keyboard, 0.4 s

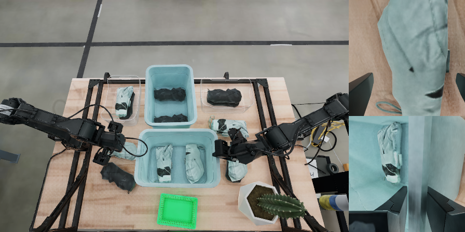R 155 760 173, -68 73 3, 73 68 -2, 16. L -282 865 241, 16 98 7, -32 12 -94, 80. Camera 934, -1 91 41, 100 1 0

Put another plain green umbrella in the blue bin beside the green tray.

R> x16 L> d2 f24 w1
